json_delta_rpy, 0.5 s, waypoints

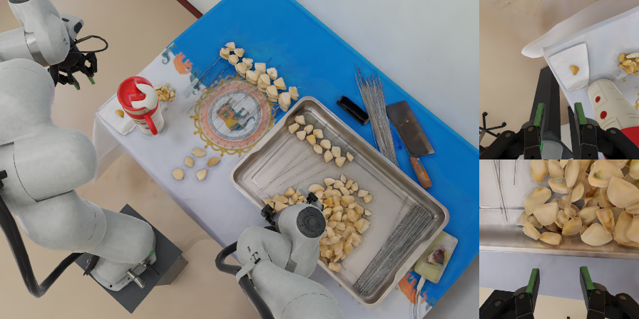R 312 -6 82, -2 18 -98, -6 -98 -18, 54. L 268 690 197, -8 -16 -98, 89 -46 0, 41. Camera 133 -17 1363, 20 17 -97, 64 -77 0

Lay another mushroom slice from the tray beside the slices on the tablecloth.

{"right": {"position": {"x": 19.4, "y": -182.2, "z": -5.5}, "rotation": {"roll": 8.0, "pitch": -1.8, "yaw": 0.2}}, "left": {"position": {"x": 0.0, "y": 0.1, "z": 0.0}}}
